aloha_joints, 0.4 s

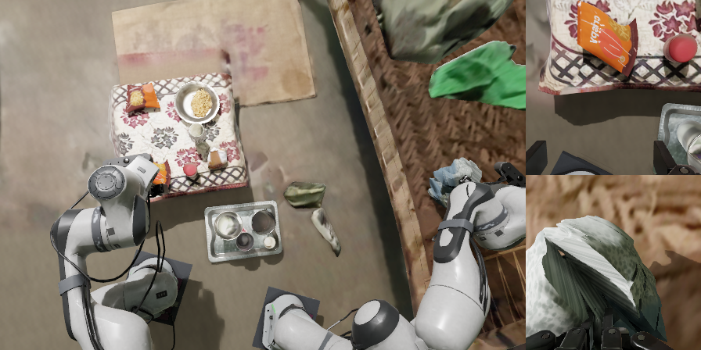R joints -17 12 -16 -96 6 129 -9, 615 -644 482, 33 -18 -93, -45 -89 1, 11. L joints 31 -50 -15 -157 -12 107 -5, 287 344 401, -1 0 -100, 48 -88 0, 88. Camera 289 115 1386, 17 -10 -98, 28 -95 15
[0.536, -0.870, -0.261, -2.740, -0.205, 1.873, -0.084, 1.00, -0.301, 0.212, -0.273, -1.682, 0.110, 2.259, -0.165, 0.12]

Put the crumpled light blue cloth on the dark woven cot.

[0.536, -0.870, -0.261, -2.740, -0.205, 1.873, -0.084, 1.00, -0.297, 0.232, -0.271, -1.687, 0.122, 2.293, -0.156, 0.60]
